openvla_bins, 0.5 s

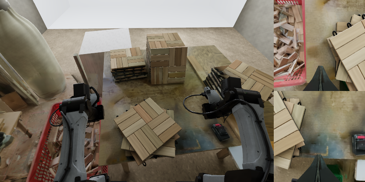R 331 111 657, -10 35 93, 99 -8 14, 0. L -193 126 668, 6 31 95, 98 -17 -1, 0. Camera 825, -1 -66 -75

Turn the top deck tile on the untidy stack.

113 151 171 107 94 109 0 140 154 165 118 127 96 0
